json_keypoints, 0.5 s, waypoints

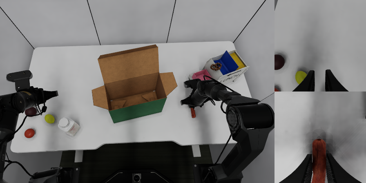R 326 -281 21, 4 -1 -100, 15 -99 1, 17. L 295 362 229, 51 10 -86, 19 -98 0, 12. Camera 1 -1 880, 42 -1 -91, -1 -100 0
{"right": {"points": [320.3, -280.6, 141.2, 322.9, -263.4, 21.0, 328.3, -299.6, 21.5]}, "left": {"points": [234.2, 350.9, 331.4, 298.1, 346.5, 228.7, 292.0, 378.0, 228.6]}}

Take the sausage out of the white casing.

{"right": {"points": [316.9, -282.2, 139.7, 318.2, -267.2, 19.7, 322.1, -296.4, 19.8]}, "left": {"points": [234.2, 350.8, 331.4, 298.1, 346.5, 228.7, 292.0, 377.9, 228.6]}}
